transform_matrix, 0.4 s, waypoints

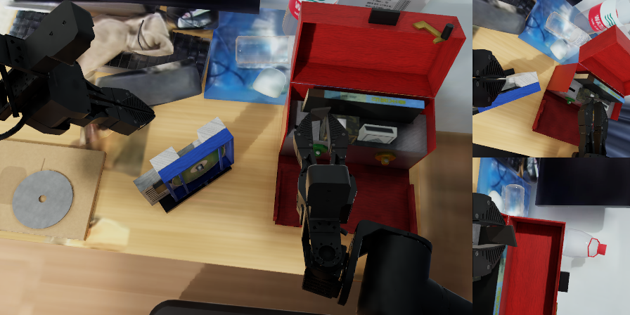R 450 -58 200, 95 4 -32, 7 -99 9, 26. L 399 215 273, 24 -51 -83, -91 -43 0, 2. Camera 155 49 835, 33 4 -94, 11 -99 0
right matrix: 0.316 0.074 0.946 0.450 0.105 -0.994 0.043 -0.058 0.943 0.086 -0.322 0.200; gripper: 0.026
left matrix: 0.352 -0.905 0.238 0.399 -0.749 -0.425 -0.508 0.215 0.561 0.001 -0.827 0.273; gripper: 0.002

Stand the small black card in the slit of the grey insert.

right matrix: 0.376 -0.012 0.926 0.468 -0.009 -1.000 -0.009 -0.044 0.926 -0.005 -0.376 0.156; gripper: 0.022
left matrix: 0.353 -0.905 0.237 0.400 -0.749 -0.425 -0.509 0.215 0.561 0.002 -0.828 0.273
